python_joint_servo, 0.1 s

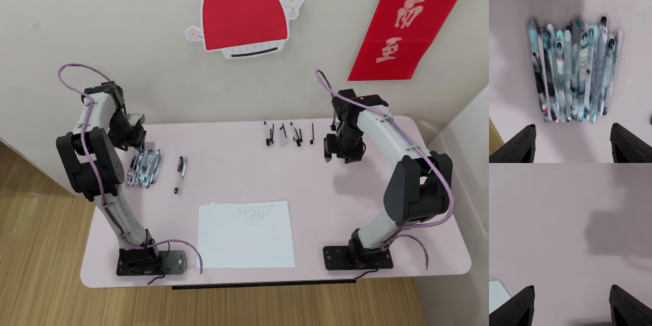R joints 9 93 75 -73 0 16, 278 -269 145, -2 0 -100, -14 -99 1, 54. L joints 13 114 94 -73 0 21, 358 393 115, -5 -1 -100, -14 -99 2, 53. Camera -160 25 934, 48 0 -88, -2 -100 -1
right.servo_j([0.150, 1.624, 1.316, -1.282, -0.001, 0.286])
right.gripper.move(0.054)
left.servo_j([0.227, 1.996, 1.648, -1.275, -0.003, 0.359])
left.gripper.move(0.053)

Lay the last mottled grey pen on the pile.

left.servo_j([0.216, 1.954, 1.662, -1.298, -0.001, 0.342])
